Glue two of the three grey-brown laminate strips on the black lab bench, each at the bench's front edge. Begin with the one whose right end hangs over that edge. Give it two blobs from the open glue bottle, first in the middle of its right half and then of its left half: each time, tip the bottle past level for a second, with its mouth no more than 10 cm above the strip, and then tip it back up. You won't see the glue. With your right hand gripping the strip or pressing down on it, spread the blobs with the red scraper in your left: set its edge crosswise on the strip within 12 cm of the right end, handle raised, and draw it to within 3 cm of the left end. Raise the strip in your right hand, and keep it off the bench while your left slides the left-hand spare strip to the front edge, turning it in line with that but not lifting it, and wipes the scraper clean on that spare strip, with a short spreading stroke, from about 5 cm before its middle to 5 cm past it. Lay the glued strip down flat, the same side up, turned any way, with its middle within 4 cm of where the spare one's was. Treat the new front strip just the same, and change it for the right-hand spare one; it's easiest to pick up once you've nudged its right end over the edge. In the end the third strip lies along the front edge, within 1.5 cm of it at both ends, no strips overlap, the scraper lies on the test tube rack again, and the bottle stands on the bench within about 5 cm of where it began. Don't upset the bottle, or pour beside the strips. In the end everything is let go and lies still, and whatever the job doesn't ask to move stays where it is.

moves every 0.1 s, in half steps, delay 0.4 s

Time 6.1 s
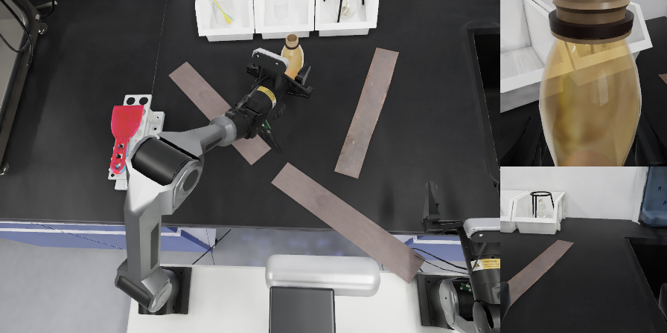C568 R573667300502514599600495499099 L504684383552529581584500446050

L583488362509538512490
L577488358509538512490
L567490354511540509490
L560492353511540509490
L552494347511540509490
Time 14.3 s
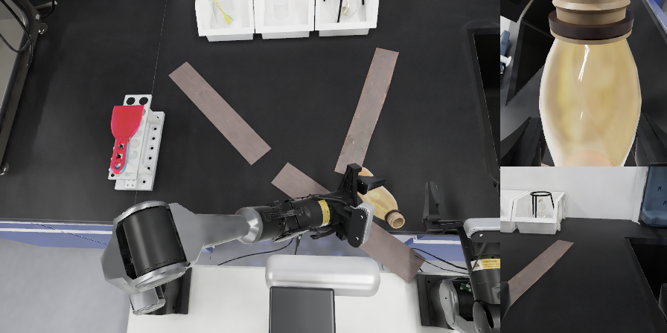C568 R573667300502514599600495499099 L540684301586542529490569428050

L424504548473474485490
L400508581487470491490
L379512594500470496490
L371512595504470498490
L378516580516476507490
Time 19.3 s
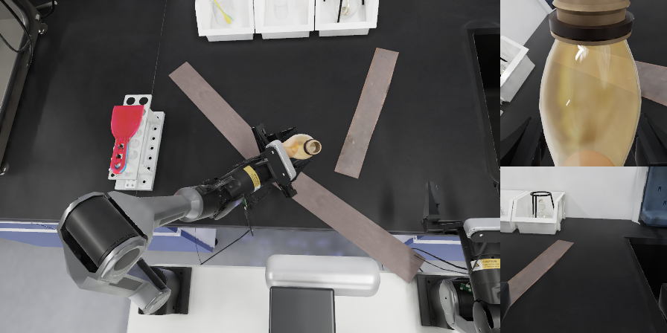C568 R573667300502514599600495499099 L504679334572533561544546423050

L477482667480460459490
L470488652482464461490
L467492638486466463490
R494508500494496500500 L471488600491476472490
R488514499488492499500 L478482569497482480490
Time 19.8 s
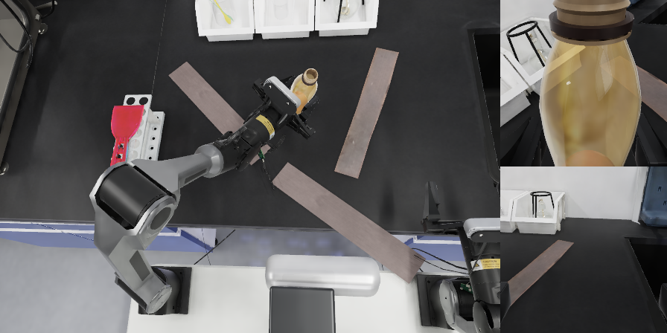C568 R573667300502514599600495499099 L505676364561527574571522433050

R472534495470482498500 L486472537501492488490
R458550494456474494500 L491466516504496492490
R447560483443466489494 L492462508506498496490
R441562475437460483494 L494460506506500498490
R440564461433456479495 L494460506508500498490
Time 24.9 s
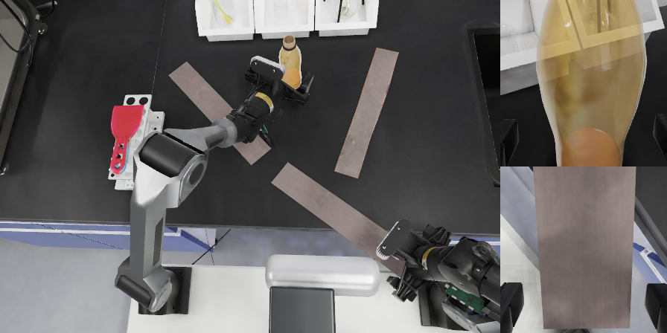C568 R553709271486598511563500577080 L498693386548530582586500450089

R494502502 L386438472501482510494
R496502502 L363436489497474514494
R496500502500502500460 L345446494489470519493
R496500502500502500460 L339456488483468521495
R496500502500502502460 L336470474479468521494
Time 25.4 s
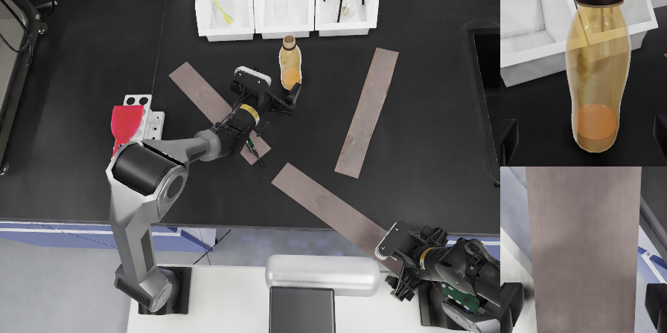C568 R553711271486598511563500577080 L486685376544531584588502453087

R496500502500502502460 L340478462477470521500
R498500502500500500460 L343490444473472519494
R498500502500500500460 L346498434469474518500
L354510417465476514494
L359516407460476510500
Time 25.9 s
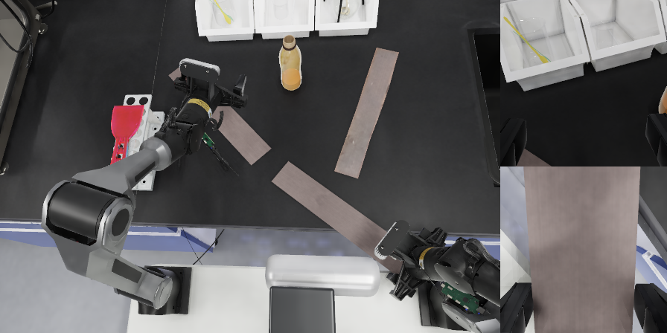C568 R553711271486598511564501577064 L453672372520543588596511473076

L368526393456480504494
L376532384454482500500
L394538381454488492494
L404540379453492484500
L422546396459496478500
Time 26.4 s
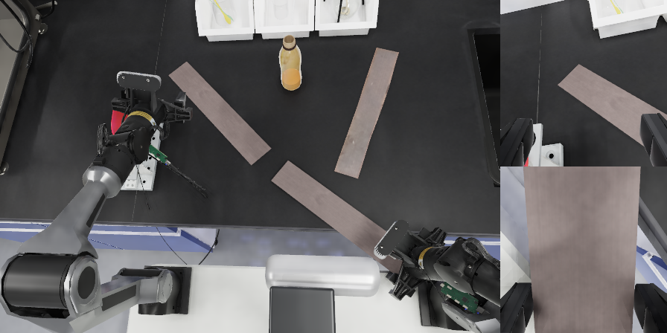C568 R552711271486598511564501577064 L425668358501558581598516487068

L442550415467500474500
L465556448477502475500
L484560471483504477500
L503562486487504479500
L514564491487504479500
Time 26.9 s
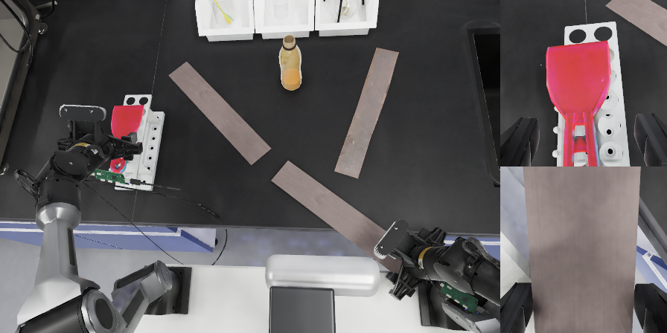C568 R552711271486598511564501577064 L400670333496577564599510494061

L518552495487502479500
L516542497489502481500
L516536497489502481500
L518536497489502481500
L518536497489500481500
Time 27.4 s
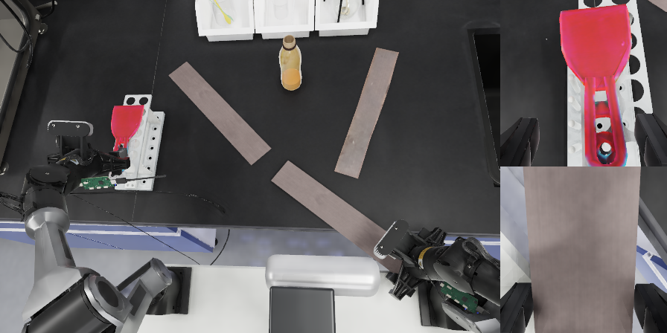C568 R552711271486598511564501577064 L396674329498578563599508492061

L520536497489500481500
L518530497489500483500
L514520497493500486500
L510510497496500492500
L506504500
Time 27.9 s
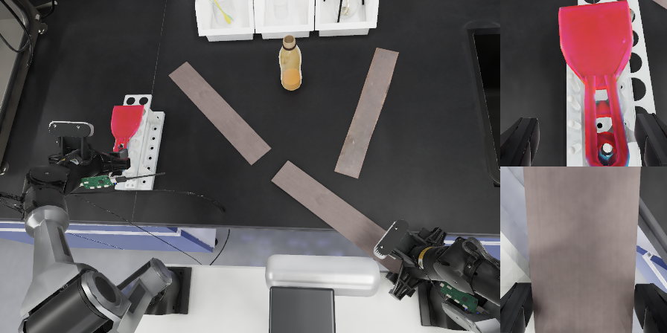C568 R552711271486598511564501577064 L396676330500579562599507492061

hold
hold
hold
hold
L504504500500498500491
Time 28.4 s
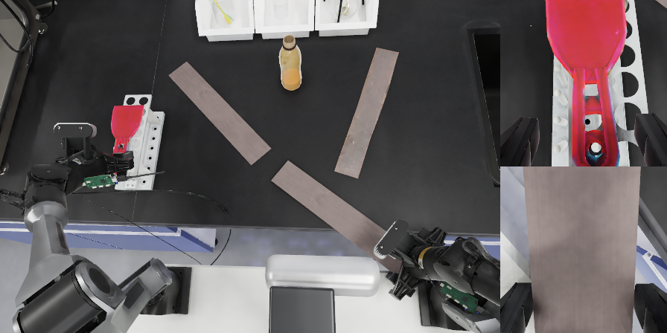C568 R552711271486598511564501577064 L398679329504581559600500493061

L508508502500494500491
L506508504
L502508506502494504500
L500510506502496504500
L498508504
L498508504
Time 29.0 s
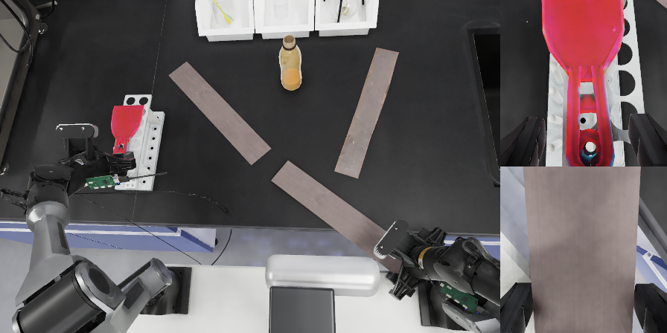C568 R552711271486598511564501577064 L399680329505581558600497495053

L498510504
L496510504
L496510504
L496512504
L496510504
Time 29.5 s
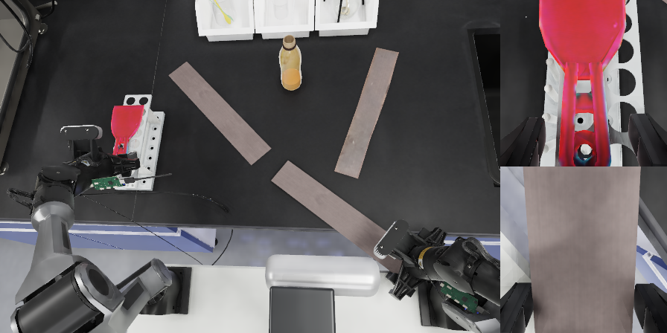C568 R552711271486598511564501577064 L399683329504581558600497498053

L496516502
L498522500
L500500500500500500500
L500500500
hold
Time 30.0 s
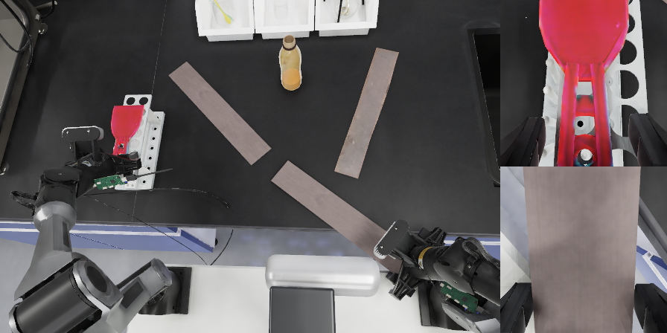C568 R552711271486598511564501577064 L399683330503580560600497498053

hold
hold
L500502496496506506500
L500502494495508510500
L500502494496508508460
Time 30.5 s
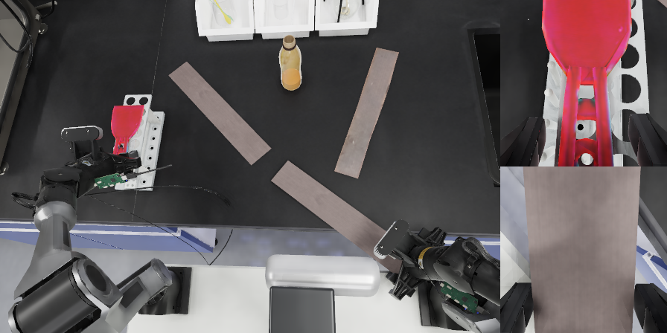C568 R552711271486598511564501577064 L399683331503579561600497500053

L500502494496506506460
L498502496498504504462
L500502496500502504465
L500502496500502502465
L500502496500500502465
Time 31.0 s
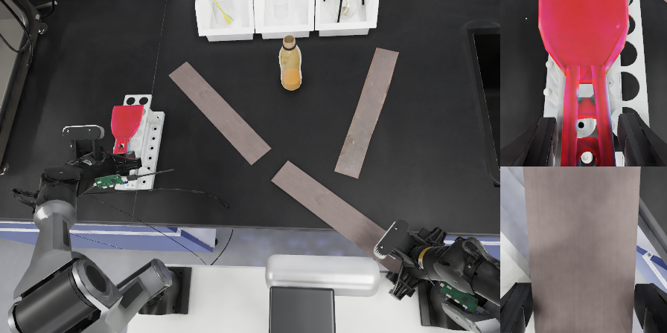C568 R552711271486598511564501577064 L399683330503581559600499497035

L500494496
L500486496
L504466500502502502490
L508444504506504500490
L533430522506518502490
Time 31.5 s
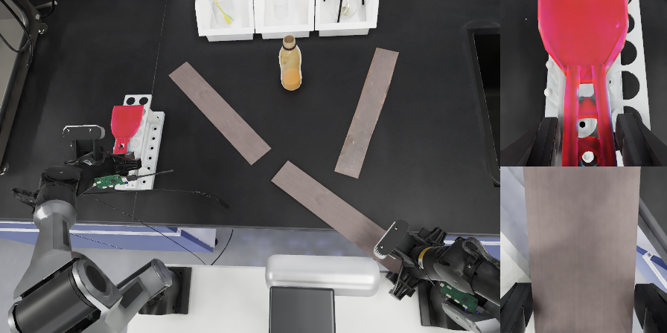C568 R552711271486598511564501577064 L399683330503581559600500496035

L556422537506532502490
L597436549502552504490
L627450555498568506490
L651466552494578508490
L660476544493582510490
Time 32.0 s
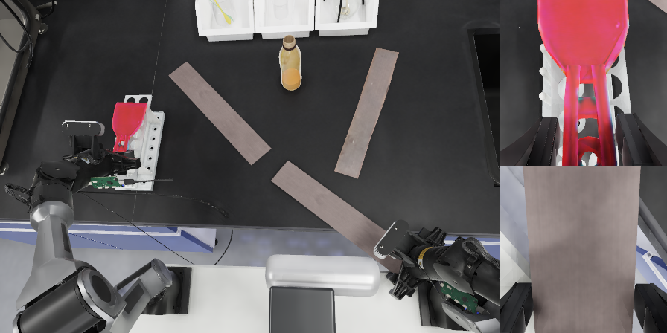C568 R552711271486598511564501577064 L404676331508581558599501485035

L668482527495582512490
L669486515495582512490
L670490497497580512490
L669492483497578512490
L667496467497578512490
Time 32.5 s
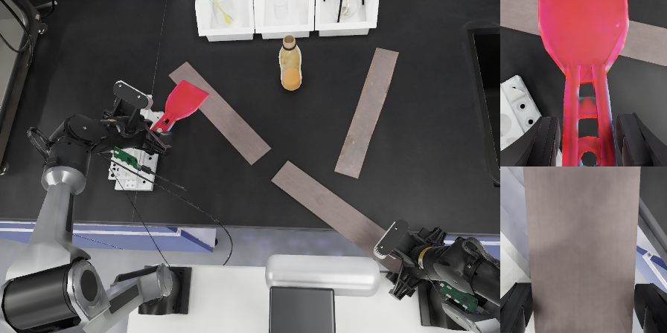C568 R552711271486598511564501577064 L430671339529585543580504440035

L664498455499576514490
L657502440499574514490
L652504428501574512490
L644508414501572512490
L637510407503570512490
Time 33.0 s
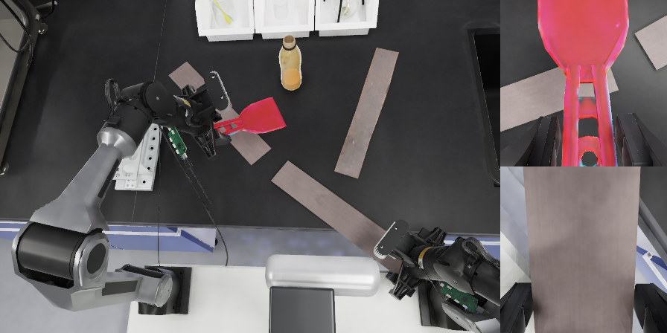C568 R552711271486598511564501577064 L468674336537592514526504403035

L627512395503568512490
L620514388503568512490
L606512390505558510490
L595512395504548508490
L576506416504530502490
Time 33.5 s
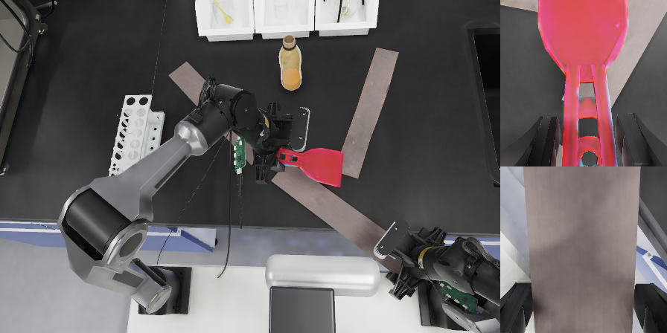C568 R552711271486598511564501577064 L498681318528596494473502404035

L561500435502518498490
L542490458502506496490
L531482476502500494490
L519474489504496494490
L514470495504496492490
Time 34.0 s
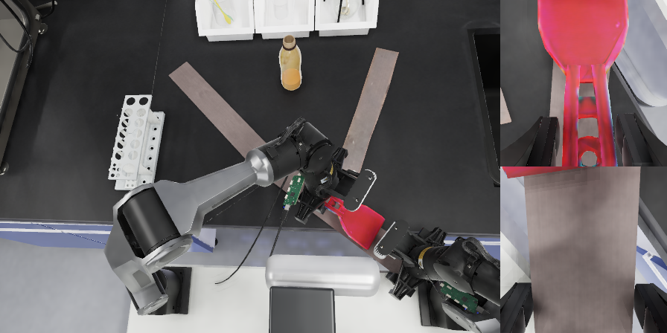C568 R552711271486598511564501577064 L516689298516598486442498419035

L510468499504498492490
L510468499504498492490
L510468499504498492490
L510468499504498492490
L508470500504498492490
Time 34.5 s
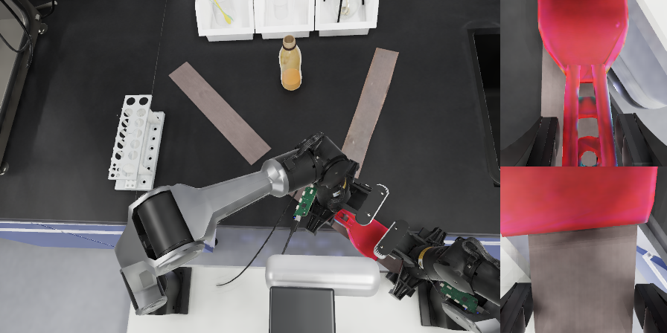C568 R552711271486598511564501577064 L519691295515598486442497419035

L506476500504500494490
L504484500
L502492500
hold
hold
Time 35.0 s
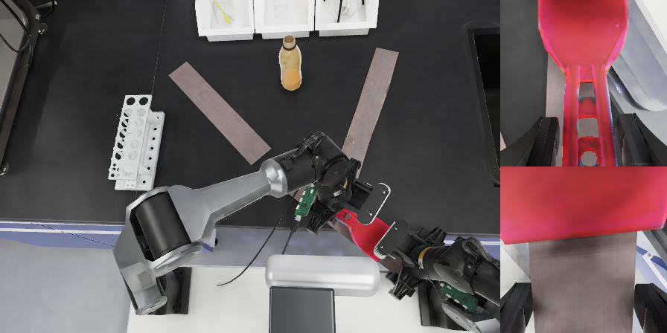C568 R552711271486598511564501577064 L520689295517598487442499418035

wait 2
L500504500
L500506498502500504490
L502516498505500510490
L504524496509502516490
L500530498507502516490
L494534500505502516490
